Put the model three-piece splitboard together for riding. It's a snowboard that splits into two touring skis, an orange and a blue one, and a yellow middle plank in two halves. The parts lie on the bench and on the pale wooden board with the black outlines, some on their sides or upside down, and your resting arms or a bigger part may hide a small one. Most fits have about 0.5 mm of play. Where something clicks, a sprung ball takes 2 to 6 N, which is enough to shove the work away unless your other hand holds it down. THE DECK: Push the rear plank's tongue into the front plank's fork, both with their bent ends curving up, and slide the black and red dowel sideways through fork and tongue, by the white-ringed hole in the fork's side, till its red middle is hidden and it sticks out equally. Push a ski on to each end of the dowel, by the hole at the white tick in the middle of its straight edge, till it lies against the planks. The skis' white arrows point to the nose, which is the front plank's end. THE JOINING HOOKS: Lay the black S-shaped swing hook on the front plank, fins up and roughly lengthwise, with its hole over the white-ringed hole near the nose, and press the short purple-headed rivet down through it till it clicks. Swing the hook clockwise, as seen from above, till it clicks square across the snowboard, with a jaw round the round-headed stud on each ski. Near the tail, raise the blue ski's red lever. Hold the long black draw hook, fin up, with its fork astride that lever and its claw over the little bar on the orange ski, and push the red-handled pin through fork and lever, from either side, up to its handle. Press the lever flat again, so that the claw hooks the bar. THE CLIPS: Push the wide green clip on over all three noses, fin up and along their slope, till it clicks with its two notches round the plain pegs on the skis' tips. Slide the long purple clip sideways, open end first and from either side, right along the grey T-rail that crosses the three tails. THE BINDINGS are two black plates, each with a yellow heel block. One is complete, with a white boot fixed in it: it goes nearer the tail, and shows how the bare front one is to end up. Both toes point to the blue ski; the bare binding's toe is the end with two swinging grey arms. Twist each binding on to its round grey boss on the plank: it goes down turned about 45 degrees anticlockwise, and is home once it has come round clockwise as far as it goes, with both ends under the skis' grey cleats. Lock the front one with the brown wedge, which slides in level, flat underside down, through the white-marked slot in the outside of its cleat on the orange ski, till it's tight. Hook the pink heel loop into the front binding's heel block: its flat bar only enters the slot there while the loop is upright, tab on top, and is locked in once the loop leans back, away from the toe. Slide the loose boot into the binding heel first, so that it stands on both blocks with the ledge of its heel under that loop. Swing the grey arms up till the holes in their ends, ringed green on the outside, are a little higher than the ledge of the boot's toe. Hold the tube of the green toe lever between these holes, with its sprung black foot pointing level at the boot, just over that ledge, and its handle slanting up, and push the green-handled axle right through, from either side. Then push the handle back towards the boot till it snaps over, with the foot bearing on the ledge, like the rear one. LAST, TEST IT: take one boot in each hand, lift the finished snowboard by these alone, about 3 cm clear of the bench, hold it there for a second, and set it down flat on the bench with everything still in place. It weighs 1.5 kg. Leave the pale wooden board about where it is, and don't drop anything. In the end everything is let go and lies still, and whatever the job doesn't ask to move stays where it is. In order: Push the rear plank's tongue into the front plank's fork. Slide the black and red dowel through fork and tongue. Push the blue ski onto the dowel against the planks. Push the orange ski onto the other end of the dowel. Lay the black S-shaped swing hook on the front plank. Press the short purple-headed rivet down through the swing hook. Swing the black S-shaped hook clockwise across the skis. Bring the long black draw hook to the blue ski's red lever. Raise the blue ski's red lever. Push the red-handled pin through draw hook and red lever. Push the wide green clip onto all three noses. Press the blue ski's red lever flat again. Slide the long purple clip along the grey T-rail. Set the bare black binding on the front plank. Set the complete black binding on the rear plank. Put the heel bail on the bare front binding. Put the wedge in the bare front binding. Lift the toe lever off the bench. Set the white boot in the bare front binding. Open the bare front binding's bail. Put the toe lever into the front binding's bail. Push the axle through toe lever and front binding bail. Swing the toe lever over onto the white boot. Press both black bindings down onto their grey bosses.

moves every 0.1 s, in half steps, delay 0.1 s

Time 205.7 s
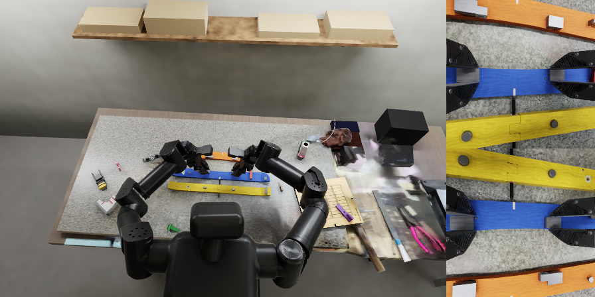C558 R514827417457590503508500600020e586741347 L478828418541591497493500400020e410760347

L502500496
hold
hold
hold
